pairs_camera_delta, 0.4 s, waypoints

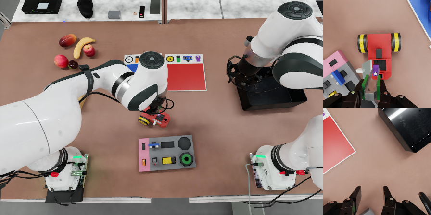R 323 -110 723, 2 35 94, 84 50 -20, 42. L -22 6 782, 1 39 92, 51 -80 33, 28. Camera 936, -2 -36 -93

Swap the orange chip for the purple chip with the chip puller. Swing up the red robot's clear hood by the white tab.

R: position x=+0 y=+0 z=+0 grip=-1 | L: position x=+11 y=+11 z=+35 rotation rx=+0.4 ry=-0.6 rz=-2.4 grip=-10
